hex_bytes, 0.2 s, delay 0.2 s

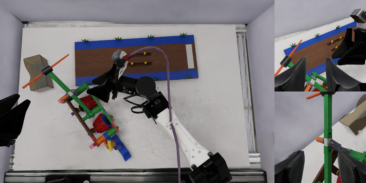R -146 585 100, -97 -5 22, 14 62 77, 47. L -267 391 30, 44 9 89, 90 -8 -44, 23. Camera 841, 1 99 13, 100 -1 0

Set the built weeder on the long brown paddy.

6DD91B77F8187C6A2E7027F47F88188007EF7ECB82
